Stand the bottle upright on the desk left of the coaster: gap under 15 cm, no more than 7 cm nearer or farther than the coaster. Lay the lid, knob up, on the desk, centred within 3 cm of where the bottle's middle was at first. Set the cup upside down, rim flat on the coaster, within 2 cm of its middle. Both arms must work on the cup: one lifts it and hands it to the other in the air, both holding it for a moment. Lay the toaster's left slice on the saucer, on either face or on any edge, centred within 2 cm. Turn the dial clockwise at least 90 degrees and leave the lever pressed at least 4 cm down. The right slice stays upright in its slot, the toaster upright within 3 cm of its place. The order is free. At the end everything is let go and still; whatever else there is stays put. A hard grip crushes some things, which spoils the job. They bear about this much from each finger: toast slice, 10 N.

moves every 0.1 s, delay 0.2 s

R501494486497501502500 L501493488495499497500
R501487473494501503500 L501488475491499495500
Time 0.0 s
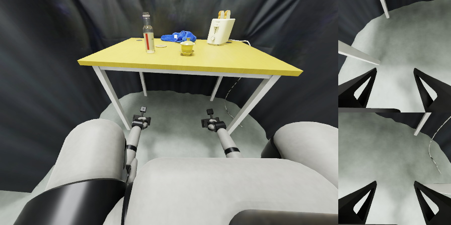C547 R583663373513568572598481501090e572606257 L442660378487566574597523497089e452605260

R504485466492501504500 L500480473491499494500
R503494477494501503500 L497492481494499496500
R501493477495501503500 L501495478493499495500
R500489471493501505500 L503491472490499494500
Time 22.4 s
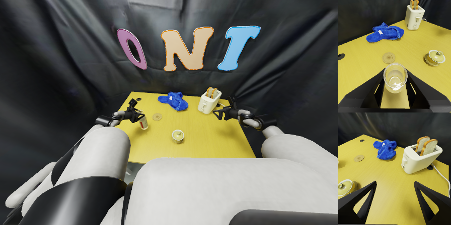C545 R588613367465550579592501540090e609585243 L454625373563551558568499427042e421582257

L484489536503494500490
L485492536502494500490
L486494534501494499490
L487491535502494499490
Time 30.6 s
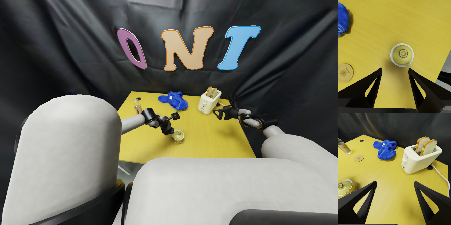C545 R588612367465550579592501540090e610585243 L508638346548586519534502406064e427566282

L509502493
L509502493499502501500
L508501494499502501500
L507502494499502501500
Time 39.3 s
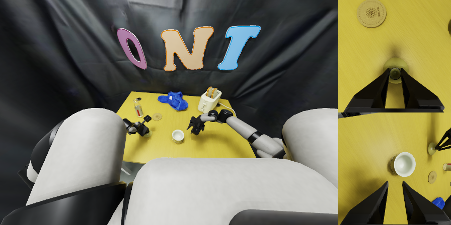C545 R537642344453588493422462550033e601580273 L460661358533587537574501432027e421572271

R494508494501492496500
R494507495501492496500
R495508495501492496500
R495507496501494497500
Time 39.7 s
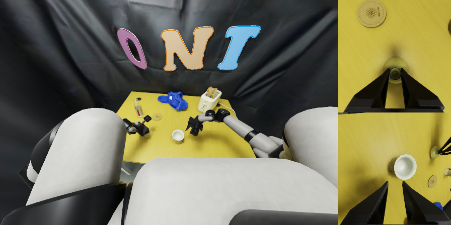C545 R535644343457590491416465542033e600581275 L460661358533587537574501432027e421572271

R498505497501497498500
R500505497
R501505497
R500504497
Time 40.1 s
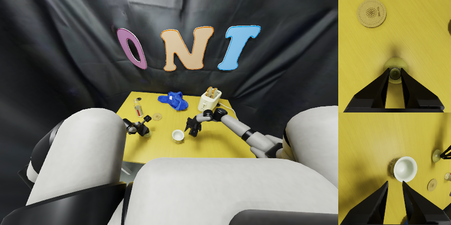C545 R534644343459591490414466538033e598581276 L460661358533587537574501432027e421572271

R500504497
R500504497
R500504497
R500503498
R500502499
hold
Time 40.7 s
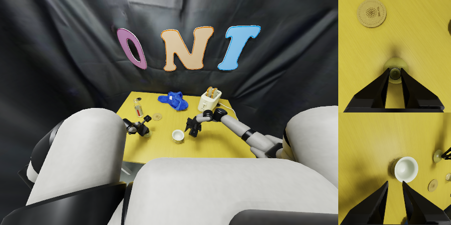C545 R534645342460591490414466538033e598581276 L460661358533587537574501432027e421572271

hold
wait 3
L500501500500500500540
L500501500500500500540
L500501500500500500540
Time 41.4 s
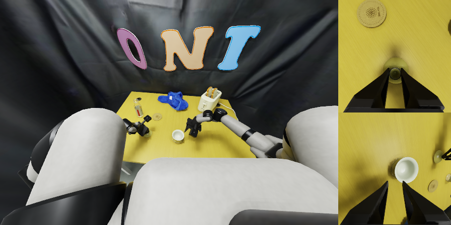C545 R534645342460591490413467537033e598581276 L460661358533587537574501432031e421572271

L500501500500500500538
L500501500500500500524
L501501500500500500512
hold
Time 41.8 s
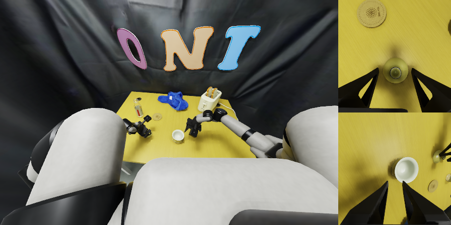C545 R534645342460591490413467537033e598581276 L460661358533587537574501432088e421572271

hold
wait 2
R495510498 L496489496
R491518496 L493477492
R487523493 L489469491
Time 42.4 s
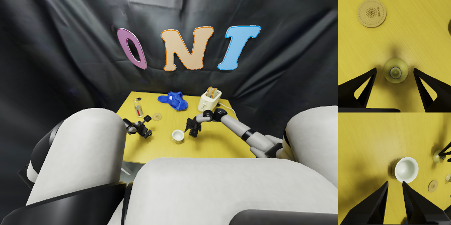C545 R534646342462592490413467537033e597582276 L461660357534586537573500432089e420570270

R487521493 L487473492
R490515497 L491480494
R492510498 L494484496
R494508499 L496485497
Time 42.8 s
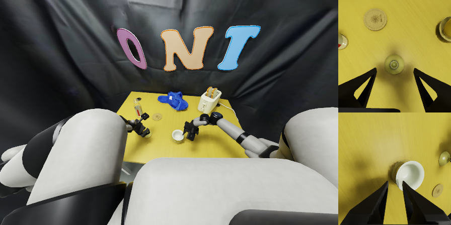C545 R530653340462592490413468537033e594585276 L458649354534586537573500432089e415562268

R495508498 L497486498
R495508498 L497488500
R495507498 L497491499
R496506498 L498493499
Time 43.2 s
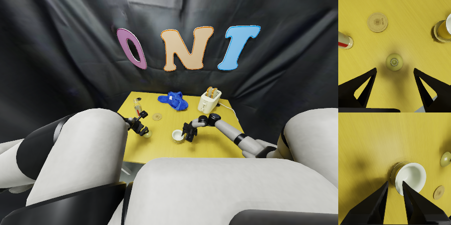C545 R529656340462592490413468537033e593587276 L457644353534586537573500432089e413558267

R496505499 L498492499
R496505499 L498492500
R496505498 L498492500
R497504498 L498495500
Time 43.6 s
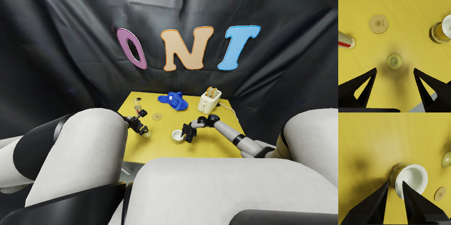C545 R528657340462592490413468537033e592587276 L456641353534586537573500432089e413555267

R498503499 L500498499
R498502500
R498502500
hold
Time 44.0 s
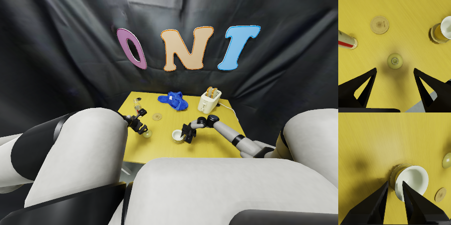C545 R528658339461592490413467537033e591588276 L456640353534586537573500432089e412554267

hold
hold
hold
hold
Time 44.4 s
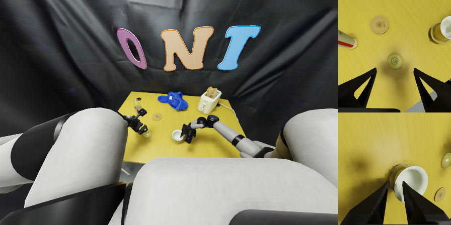C545 R527658339461591490413467537033e591588276 L456640353534587537574500432089e412554267

R500501500500500500466
R500501500500500500466
R500501500500500500481
R501501500499500500492
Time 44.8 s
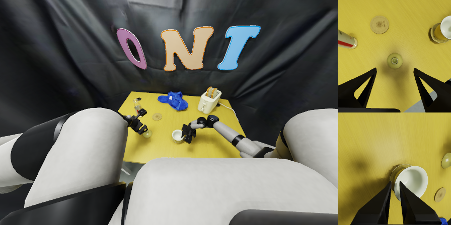C545 R527658339461591490413467537008e591588276 L456640353534587537574500432089e412554266

R501501500499500500492
R501501500500500499493
R501486500500500500493 L505500501499499495500
R499471500499501501493 L511499501498498489500
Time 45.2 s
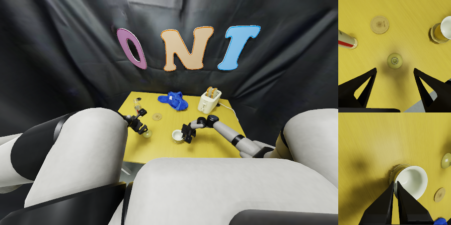C545 R527658339460591490413467537008e592587276 L456639353534587537574500432089e412554267

R501475501 L510499501499499490500
R500479504497504505494 L509500501499498490500
R498479502493507511494 L512502499497498487500
R498483504491510513494 L514501500497497485500
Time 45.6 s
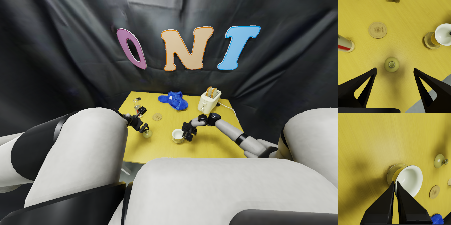C545 R527650338458590488414465539006e594586275 L460637354542583537574491434089e412554267

R500490506491511512494 L514500501497497485500
R499495503491510513494 L517500501497498484500
R497494503491510514494 L516500501497497484500
R497492504491510514494 L517499501498497484500
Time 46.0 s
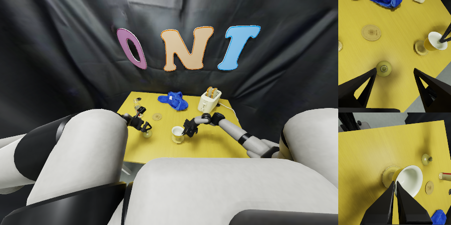C545 R525644339440578484428456554006e596585274 L466636353558574534573472438089e412556266

R496491504491510515494 L517499501498497485500
R496491504492510515494 L516500502497497485500
R496491503492510515494 L516499502497497484500
R495490504492510515494 L516499502498497484500
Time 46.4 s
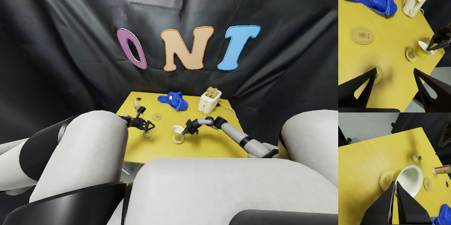C545 R525642339426565483443453567006e596587273 L471635353569565533569457442089e413559266

R496491505491510515494 L516499501498497484500
R496491505491510515494 L516499501498497484500
R496490504492510515494 L515499502498497485500
R497490504492510515494 L515499502498497485500
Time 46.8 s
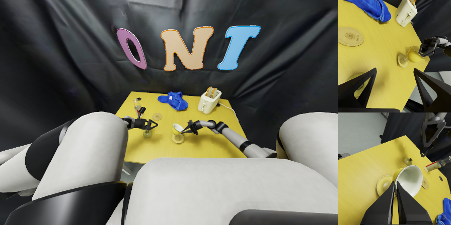C545 R523639340412545488465453581006e594589270 L479633353581548533559439447089e415564265

R497491505491510515494 L515498502498497484500
R498492506491510514494 L516498502497496484500
R497491506491511514494 L515499502497496484500
R498491506491511514494 L515498502498497484500
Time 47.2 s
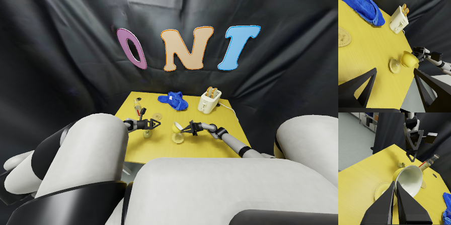C545 R521636340403525495484458590006e593592267 L485631354588533535547426452089e417569265

R498492505491511515494 L514499502498497485500
R497490506491510515494 L515498502498496485500
R498491506491510515494 L515498503498496484500
R499491506491510514494 L514499502498496484500
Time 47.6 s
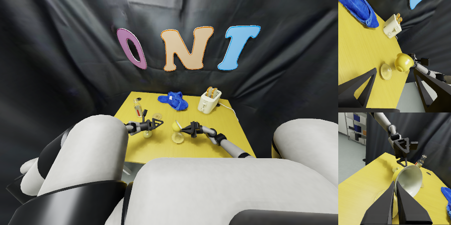C545 R520633341400506507504469595006e591596262 L491630354591516537532416457089e420575264

R498491506490511514494 L514499502498496484500
R499493505494507509494 L509499502499498490500
R498494503496505508494 L507500502499498492500
R499493504495506509494 L507500502499498491500
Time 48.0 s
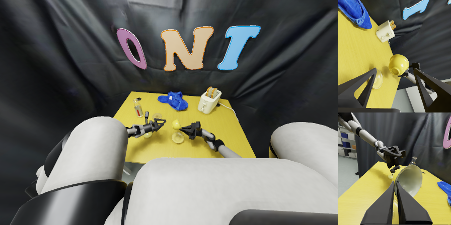C545 R520631342402491519520482596006e589598258 L497629354592501540517409461089e424581264

R498492504494507510494 L509499501499497490500
R499496503497504506494 L506502500499498493500
R498495503497503505494 L505503499499499494500
R499494504496504507494 L505501501499498493500
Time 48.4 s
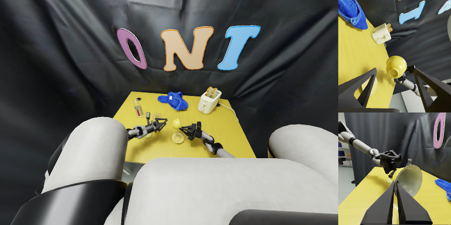C545 R519630342405483526528490595006e588600255 L499627354591492542509407463089e427584264

R499494503496505508494 L507500501498498492500
R498495501495505508494 L508502500498498492500
R497495502497503506494 L505503499499499495500e508511496
R498496502499501503494 L503503498499499497500
